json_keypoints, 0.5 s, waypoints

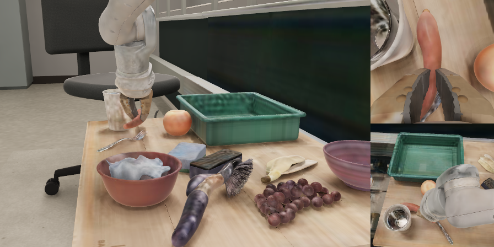R 457 238 44, 14 38 -91, 92 -39 -2, 23. Camera 272 -769 288, 29 92 -25, 95 -30 0
{"arm": {"points": [439.5, 192.0, 153.9, 436.7, 246.0, 44.6, 476.4, 229.4, 43.9]}}

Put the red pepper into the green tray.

{"arm": {"points": [462.7, 177.1, 223.6, 462.7, 230.2, 114.3, 497.9, 215.4, 113.7]}}
